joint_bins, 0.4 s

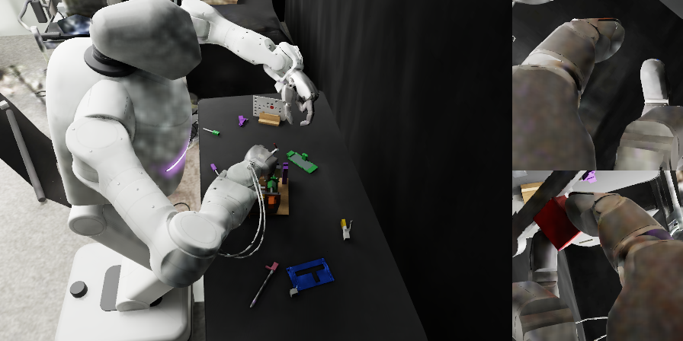R joints 92 -54 -27 115 -103 -18 -9, 351 8 199, 3 56 -83, -84 -43 -32, 16, tips -43 -82 195, -42 -106 196, -24 -78 97, -5 -82 91, 16 -87 80. L joints 83 -45 7 81 -74 17 19, 493 65 305, -27 -63 -73, 92 -38 -1, 22, tips -44 79 195, -43 107 194, -25 77 99, -5 79 94, 14 83 85. Camera 259 -829 1058, 8 68 -73, 99 -12 0

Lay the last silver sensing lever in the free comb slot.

108 126 128 135 142 106 102 0 128 128 128 128 128 128 128 128 128 128 128 128 128 128 128 128 128 128 128 128 128 128 65 128 128 128 128 128 128 128 128 128 128 128 128 128 128 128
